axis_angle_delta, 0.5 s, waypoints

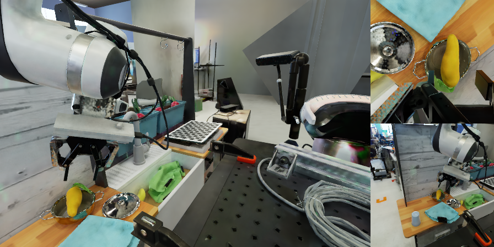R 630 61 112, 23 20 -95, 52 80 29, 54. Camera 220 266 373, 47 -83 -31, -87 -50 0

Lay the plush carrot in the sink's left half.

position: 2.3 1.7 -7.4; rotation: -0.02 0.75 0.67 1.5; gripper: 5.4
